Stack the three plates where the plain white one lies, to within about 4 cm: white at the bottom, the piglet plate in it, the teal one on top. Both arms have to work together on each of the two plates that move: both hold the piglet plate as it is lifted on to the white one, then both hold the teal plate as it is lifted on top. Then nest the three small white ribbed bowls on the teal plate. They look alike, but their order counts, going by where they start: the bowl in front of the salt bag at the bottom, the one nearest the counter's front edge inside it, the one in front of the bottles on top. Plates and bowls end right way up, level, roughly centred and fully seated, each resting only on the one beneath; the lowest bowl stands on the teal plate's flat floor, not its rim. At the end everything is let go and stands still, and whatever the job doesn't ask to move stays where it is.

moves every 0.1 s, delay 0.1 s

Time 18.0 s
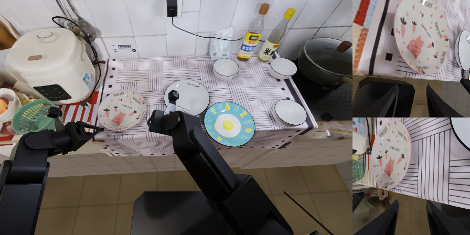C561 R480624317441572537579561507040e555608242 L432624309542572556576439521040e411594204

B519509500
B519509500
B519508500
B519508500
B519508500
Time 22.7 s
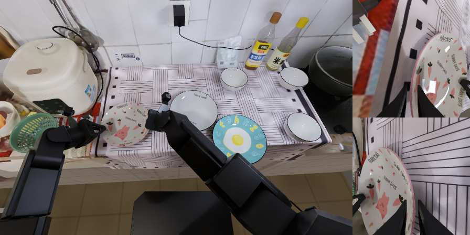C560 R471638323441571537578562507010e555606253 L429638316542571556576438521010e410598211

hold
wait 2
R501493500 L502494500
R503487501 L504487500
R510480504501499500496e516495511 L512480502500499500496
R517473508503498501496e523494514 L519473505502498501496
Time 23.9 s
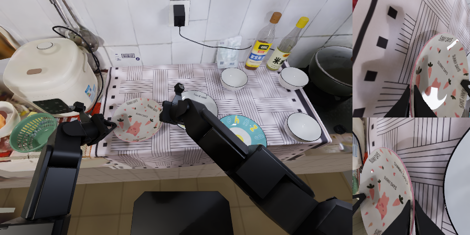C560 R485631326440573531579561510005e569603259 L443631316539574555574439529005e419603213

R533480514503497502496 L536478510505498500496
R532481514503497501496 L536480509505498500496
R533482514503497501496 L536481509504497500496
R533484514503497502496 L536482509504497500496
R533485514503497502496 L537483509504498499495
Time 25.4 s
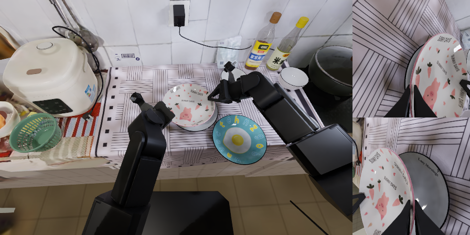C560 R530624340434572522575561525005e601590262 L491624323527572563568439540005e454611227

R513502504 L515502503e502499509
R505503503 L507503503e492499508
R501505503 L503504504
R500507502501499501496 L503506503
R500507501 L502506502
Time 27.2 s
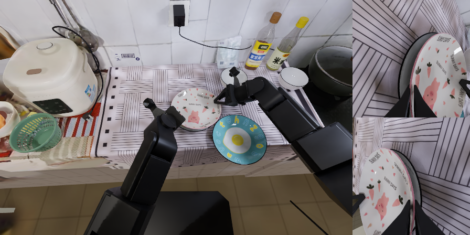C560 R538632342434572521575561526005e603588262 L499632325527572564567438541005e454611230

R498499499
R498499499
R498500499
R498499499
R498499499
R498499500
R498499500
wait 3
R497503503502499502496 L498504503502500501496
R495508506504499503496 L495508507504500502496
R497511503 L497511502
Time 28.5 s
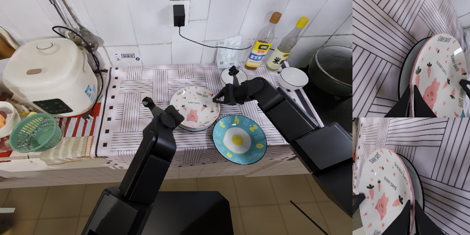C560 R536632344432570524573562529005e602589262 L497631326526570567569438538005e452611230

R498508499 L499509498
R498502498499500499514 L501504499499500500514
R497501498499500499509 L502503499499500500509
R497500498500499500508 L501503499499499500509e496499503
R498500498 L501503499e495499503
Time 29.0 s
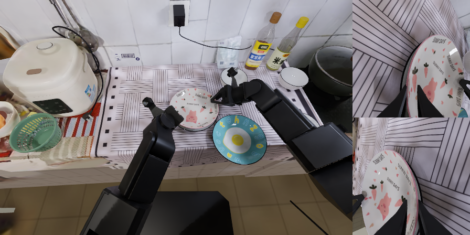C560 R536634344432570524573562528015e601589262 L497633327525570567569439539014e452611230

L503502499
L502501499
L503501499
R503496500499500500508 L499496497499501499507
R507492502499500500508 L495492495499501499507
R514484503500501500515 L491481494501501500515
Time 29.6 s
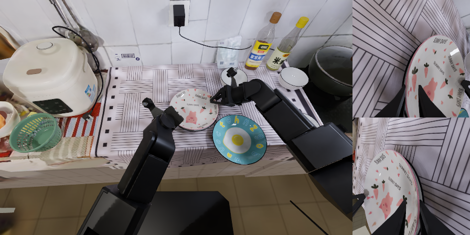C560 R535633344432570522573562528020e601589262 L497633326525571566569439539019e450611232

R521478505501502499511 L489474493502501500512
R529477499503505499513 L497473491502502500514
R536479494503508499508 L503478488501504501508
R535488481501509499505 L513486487501506500505
R533499472499510499500 L516493488501507501500
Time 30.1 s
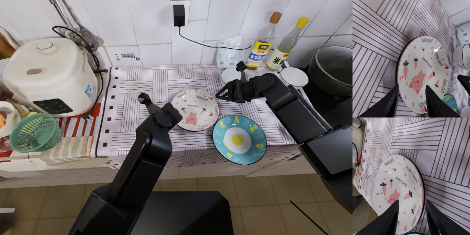C560 R542625342433569527574562526039e606588257 L497622322530570566570438534038e446610233

R530497471500510500500 L518500487500507501500e496499502
R531493474501510499500 L518501487500507501500
R531489476501510499500 L517501488500507501500
R531488475501509499500 L517501488500507501500
R530488475501509499500 L517501488500507501500
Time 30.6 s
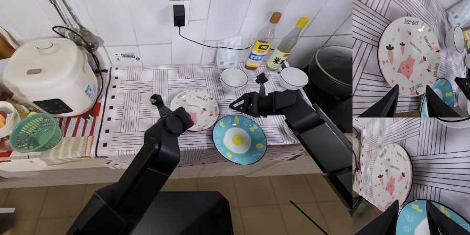C560 R552623329438569537577563513040e614588239 L507620316537569562574438524039e446610234

R530488475500510499500e512494461 L517501489500507501500
R529489475501510498500e510494461 L518501489500507501500
R528489475501510498500 L518502489500507501500
R531494473500509498500 L520505488500507500500
R532496474501509498500 L520508488500506501500
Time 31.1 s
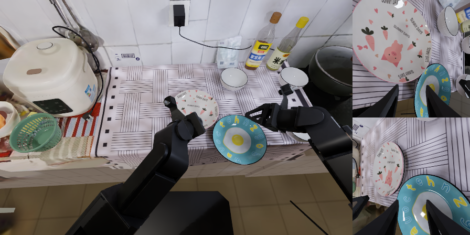C560 R562618316444568547578563501040e618586222 L517619311545568558577438513039e446610236

R531504474500509498500 L519513486498506501500
R529508474500509498500 L521516485498506501500
R527512478499508498500 L518517487498504501500
R523513481499506499500 L516517488497504501500
R520511487499505499500 L513517488496503501500e503500500
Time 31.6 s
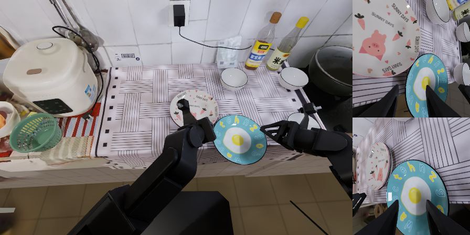C560 R572621304451568555578562492040e620582205 L526621308551566555578438503039e448610236

R517509492498504498500 L507515491496501501500e500500500
R515510494498503498500 L504513493498501502500
R516511494499503499500 L503513495498501502500
R517514492498504499500 L504514493497501501500
R516514493497504499500 L503514494497501501500
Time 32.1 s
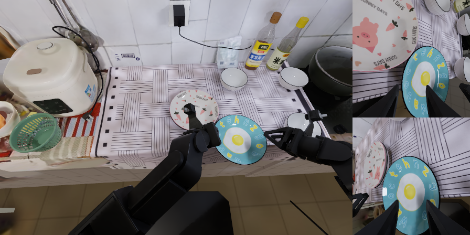C560 R575623301453567557578562491040e620580200 L529623305552567553578438501039e449610237

R514511495498503499500 L502513494497501501500
R514511495498504499500 L503512495
R514513493498504499500e496501491 L503512494
R512512494498503499500 L504511494
R512510496498503499500 L503509495e500500501
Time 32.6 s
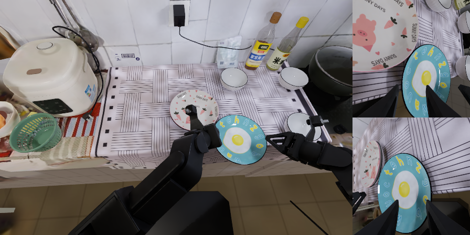C560 R577626299454567558577562489040e619580197 L530625305553567552579438500039e449610237

R512506498498503499500 L503508495e500500501
R511506498498503499500 L500509495
R510506498498502499500 L498507499
R509506498498502499500 L498508499
R508504499 L498506499
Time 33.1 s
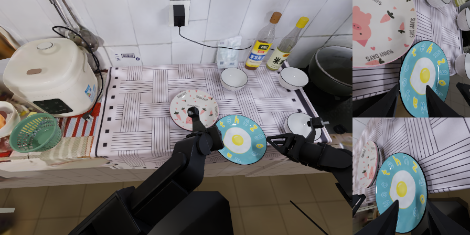C560 R579627298455568558577562488040e619580196 L532626304554567551578437500039e449610237

R505502499 L498504499
R503501500 L499502499
hold
hold
hold
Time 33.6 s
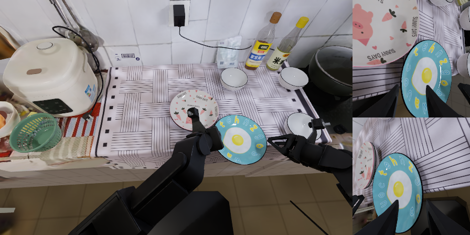C560 R580628298456568558577562486040e619580196 L532627304553568551578438500039e449610237

hold
R502509500 L499510499
R502516500 L499519499
R502521499 L498524496
R498514500 L496519496
R491511502 L500512500
R489507507 L502508505
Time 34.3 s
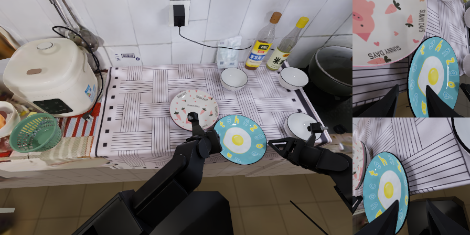C560 R583634297458569558578561485040e618581196 L532633304553568551579438500039e449610235

R488506510 L504508505
R490503509 L503505504
R490504507501499501491 L506502504500500499491
R489505506501499501491 L507501506501500499491e502499509
R488505507500499501495 L507502507500500499494e502498511
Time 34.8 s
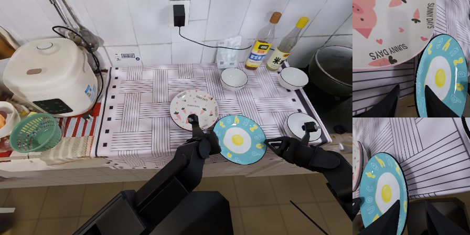C560 R581637300458569558578561485033e617583198 L533638304552569550579439501033e449610235

R489504507 L506501506
R491501506 L504501501
R493500504 L504500499
R493500503 L505497499
R493500503 L505497499
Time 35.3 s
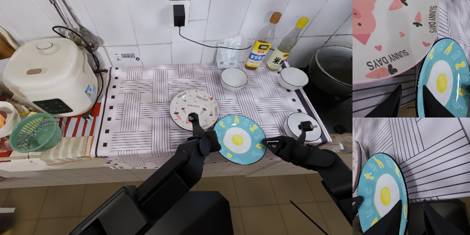C560 R580638301458569558578561485030e616584200 L533639306552569551579439502030e449610237

R492499503 L505497499
R492499503 L505497499
R494499503 L504498499
R497499501 L503498500
R498499501 L501498501
L501499500
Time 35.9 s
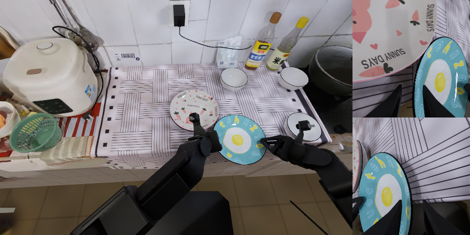C560 R579638302457569558578561485030e616585200 L534639306553569550579439501030e450610237

hold
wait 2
R499499500500500500486 L500500500500500500486
R499499500500500500486 L500500500500500500486
R499499500500500500477 L500500500500500500477
R499499500501500500485 L500500500500500500485
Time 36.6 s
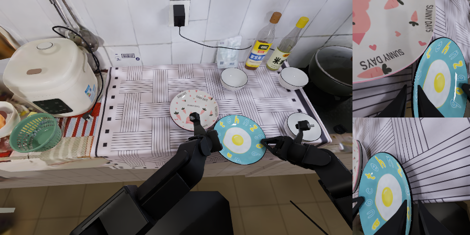C560 R578638302457569558578561486010e616585200 L534638306553568550579438501010e450610238

L500500500500500500495
L500500500500500500495
L500500500500500500495
R500494499 L500494500
R500488500 L499487500
R498476502 L498477502
R496467503 L498467504
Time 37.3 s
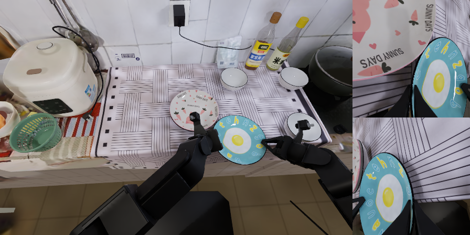C560 R578637301457570557578561484005e616585201 L534637305552570549579439503005e450610239

R491460510503499500496 L493459511504501499495
R486458513503498500497 L488458515504501498495
R478467521504497500497 L481466521505501498496
R473475526505497500497 L475476525506500498496
R468487525503497500497 L470486525504499499496
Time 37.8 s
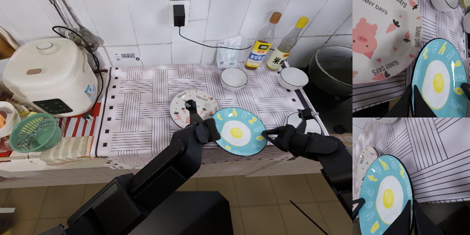C560 R573625306458570557578561483004e615587205 L529626310552570548579439502005e446608245

R467492523502498501497 L469491524
R467492524502499501497 L469490526
R468493525 L469491526
R467495524 L469493526
R469497523e478515528 L469495525
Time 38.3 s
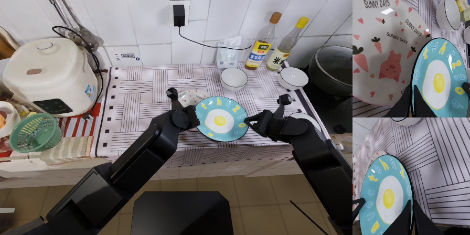C560 R558623317458570558578560484004e608594219 L515624321553569550579439502005e436605248

R469497523e477514527 L469496525
R469497523 L469495525
R480497515 L480495516
R483498513 L483496514
R484500513 L483498514
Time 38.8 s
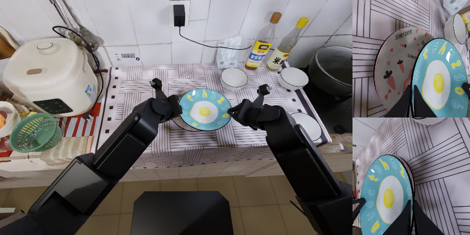C560 R547624326458569558578561484004e599600231 L503624330552569550579439502005e428602251

R479500515 L481497516
R484498511 L486495512
R491502507 L491500509
R494505505 L493503507
R493506505 L493504506
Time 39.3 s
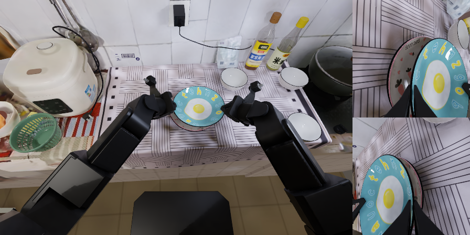C560 R542625330458569558578561484004e595601235 L498626334553569550579439502005e425601252

R492504505 L493502506
R492503505 L494501506
R493503505 L493501505
R493503505 L494501505
R493502504 L495500504
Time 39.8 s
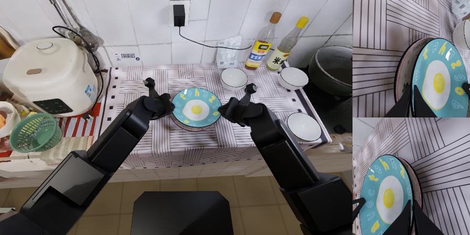C560 R540629331458570558578561484004e594602236 L496630335552569549579439502005e424600252

R494500503 L496498503
R495498503 L497496503
R496497503 L497494503
R497496502 L497494503
R496496502 L497494503
R496496502 L498494502
R497497502 L498494502
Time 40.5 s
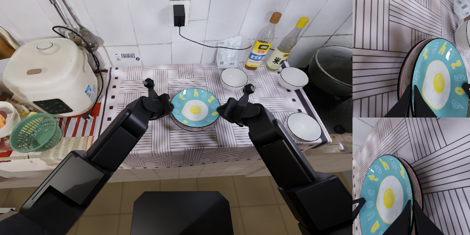C560 R539630332458570558578561484004e593602236 L495631336552569550579439502005e424600252

R498498501 L499495501
R499498501 L500496501
L501497501
L501497500
L501497500
L501497500
L501498500
L501498500
L501498500
L501498500
L501498500
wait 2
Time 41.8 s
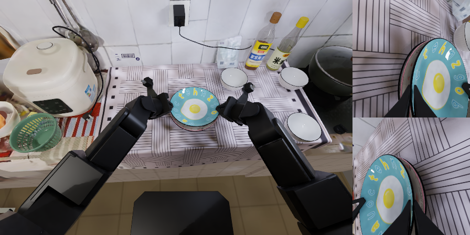C560 R538629333457569558578561485004e593602237 L494630336552569550579439501005e424600252

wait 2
R501505501505500500497 L501504502505500500496
R501510503510500500497 L501508504509500500496
R502515497504500500497 L500514498504501501496
R503519490496500500497 L500517494
R501513492496501500514 L501511496498500501514
R500507496498501500510 L502507498498500501509
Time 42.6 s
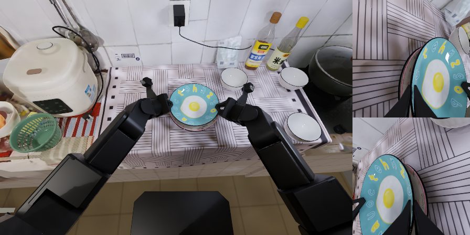C560 R538629335457562565578562493005e593603235 L494629338553563557578438495005e423600250

R499506496498500500510 L502508497498500501509
R498505496 L502507498
R499505496 L502507498
R499505495 L502507498
R499505495 L502507498
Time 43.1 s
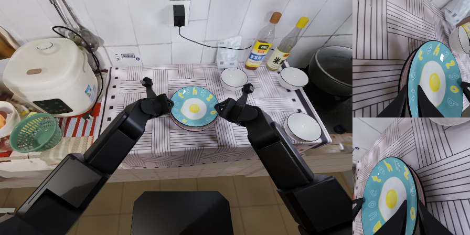C560 R538630335457563565578562491015e593603235 L494629338553563557578438495015e423601250

R499505496 L502507498
R503499496499500501507 L498503498498500501507
R507495495499500501507 L494497498498500501507
R515484498500500499516 L486486500500499500516
R521476502502500498513 L479477501502499500513
R530474514504499495513 L471474500502499500513
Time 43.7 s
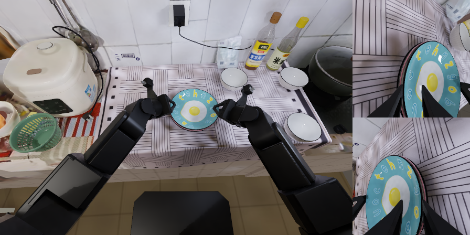C560 R538629332455565562578562491030e594602235 L494628337554564554578438495029e422600250

R536480522503499493507 L466477498501499501507
R537485531504499490500 L467483496
R536492533503498489500 L472486495
R535498531501498488500 L475490494
R535498530501498487500 L475493493
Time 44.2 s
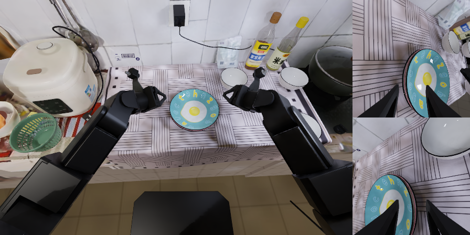C560 R549621342458566563584554499039e601596243 L485617336555562556578438493038e414597248

R532496530501497488500 L475493494
R533495530501497488500 L475492494
R535495530501498487500 L476492494
R535496529501498488500 L476493494
R535499529501498488500 L476492494
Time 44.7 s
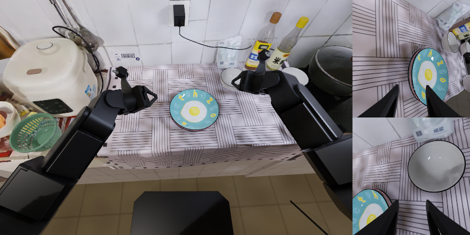C560 R558618356465571562592538509039e607588256 L477613333555562556578438493038e408594244

R537502530500498488500 L475491493
R535505527500499490500 L475491493
R534506523500501491500e503488515 L477493494
R530508517499501492500 L481495495e491496490
R521505511499502496500 L485498497e495498492
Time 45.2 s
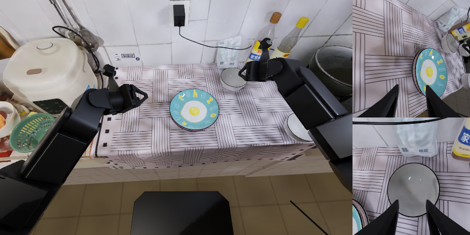C560 R568619368472574561596523516039e609582265 L470608330554563556578438493038e403592241

R518502510500501497500 L486497498
R515504509501500497500 L487497498
R517505510500502497500 L486498497
R515504508499501497500 L485499497
R514502508500501497500 L486499497
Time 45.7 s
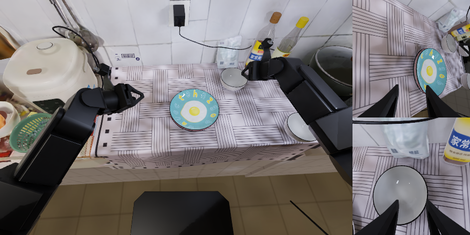C560 R572622371474575560597519517039e609580268 L468607329554563556578438494038e402591239

R514502508501501497500 L487498497
R513503508500501497500 L488498497
R513503507499501497500 L488499498
R510500505 L489500498
R507499503 L490501499
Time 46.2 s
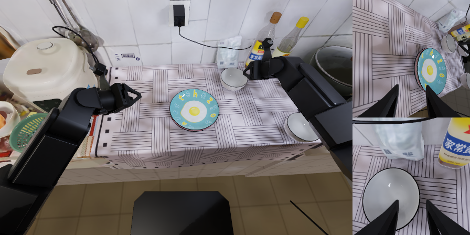C560 R575623374476576560597516518039e608578270 L466606329554563556578438494038e400591238

R506499502 L491501498
R506499502 L491501499
R506499502 L491501499
R505498502 L493501499
R504498502 L497501499
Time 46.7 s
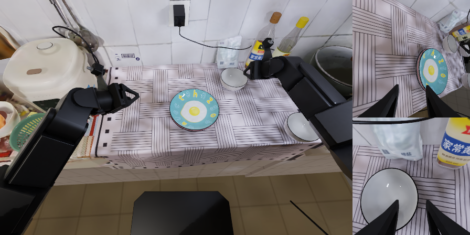C560 R576624374477576560597516517039e608578271 L464606328553563556579438495038e400590237

R503498501
R503499500
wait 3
R503507500
R505513501
R507514499
